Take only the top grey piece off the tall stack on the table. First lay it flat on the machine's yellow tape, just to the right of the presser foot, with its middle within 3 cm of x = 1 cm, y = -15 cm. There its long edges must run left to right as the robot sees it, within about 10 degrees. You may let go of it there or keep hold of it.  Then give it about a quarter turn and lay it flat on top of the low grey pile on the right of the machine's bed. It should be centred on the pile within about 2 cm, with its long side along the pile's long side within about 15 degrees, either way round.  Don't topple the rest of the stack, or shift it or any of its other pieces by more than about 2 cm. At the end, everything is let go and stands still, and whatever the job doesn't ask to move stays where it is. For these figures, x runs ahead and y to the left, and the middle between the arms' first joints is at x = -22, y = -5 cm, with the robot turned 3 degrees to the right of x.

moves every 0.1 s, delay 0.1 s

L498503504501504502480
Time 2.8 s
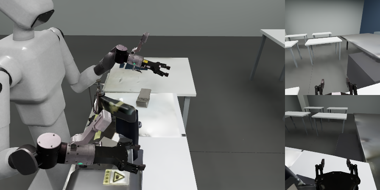C532 R498626362593530521522500402071e373648371 L532622500595526481480501402071e405649519

L495506507501507505480
L493511516503511507486
L491512518503514509500
L491514524505514510500
L491513523505515509500
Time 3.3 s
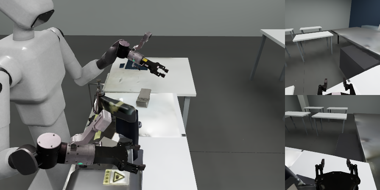C532 R498626362593530521522500402071e373648371 L528627503585537463461500408051e405645533

L491514523506515508500
L491514523507514508500
L491514521507514508500
L491514520507515508500e505461539
L491515521508515508500e507460534
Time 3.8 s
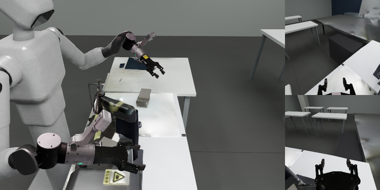C532 R498626362593530521522500402071e373648371 L522634513563554444434500425051e407629556

L490516522509515508500
L491515521509515507500
L491514521509515506500
L491514520509515505500
L491514520509515505500e515472508
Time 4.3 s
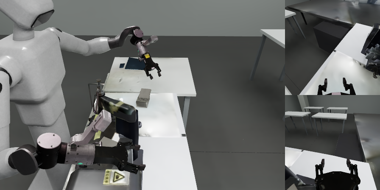C532 R498626362593530521522500402071e373648371 L516642521540568439416500445051e412614566

L491514520509515505500e516473506
L491513521510515504500
L492514519510516504500
L491514520510515503500e516457506
L490515524512515502500
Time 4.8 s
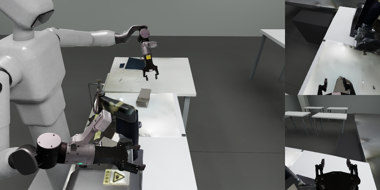C532 R498626362593530521522500402071e373648371 L511650529517580442404500472051e420600569

L491515525512515502500
L491514520511516502500
L491515521511516501500
L492514517510514500500
L493513514508511500500
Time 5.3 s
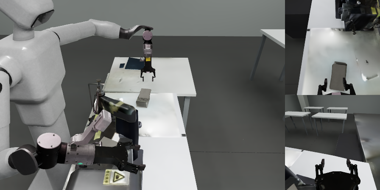C532 R498626362593530521522500402071e373648371 L505658539500590456400500500051e426585568

L495511510506509500500
L497508507504506500500
L498506504502505500500
L498507503502504499500
L498507503503503499500e503493498
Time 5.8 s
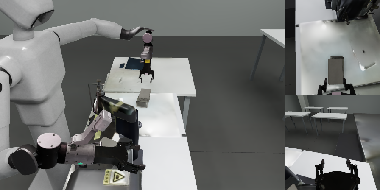C532 R498626362593530521522500402071e373648371 L503664544495593465401500513051e429583567

L498507502502503500500e504491498
L498506504502503500500
L499506503502503500500
L499504503501503500500
L500502501
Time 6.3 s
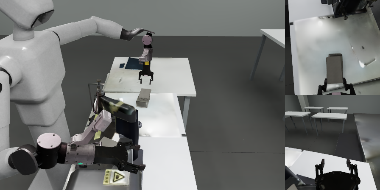C532 R498626362593530521522500402071e373648371 L502666545494594467402500518051e429581566

L499502501
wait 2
L499502498
L499504496501499500500
L499505495
L498506495
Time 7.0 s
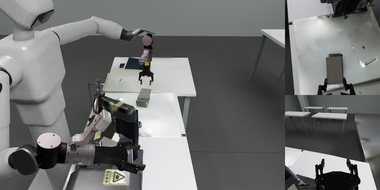C532 R498626362593530521522500402071e373648371 L502667544494595468402500518051e430581566

L498505497
L498505496e502493499
L498506495500499500500e503491498
L499504496
L500503495500499500500
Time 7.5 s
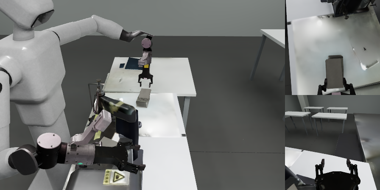C532 R498626362593530521522500402071e373648371 L501670542494595468401500517051e430580566

L500504494
L499504494
L498505495
L499506494500499500500
L499506495e503494497
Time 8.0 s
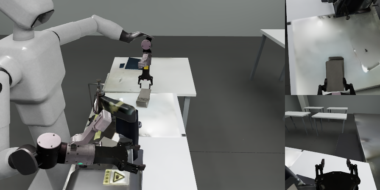C532 R498626362593530521522500402071e373648371 L501672540495595468401500516051e430580565

L498506495e504493497
L499504496
L500503495500499500500
L500504495
L499506495
